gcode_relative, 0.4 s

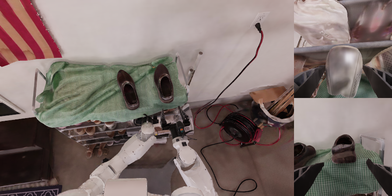R 441 -199 340, 98 17 -6, 17 -98 -5, 87. L 537 -70 61, 76 1 -65, -1 100 0, 77. Camera 54 -48 1237, 46 -2 -89, -2 -100 1

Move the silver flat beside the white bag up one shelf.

T1 G91 G1 X0.0 Y0.0 Z0.0 A0.0 B0.0 C0.0 S87.6
T2 G91 G1 X-33.8 Y-0.3 Z11.0 A0.0 B0.0 C0.0 S77.5
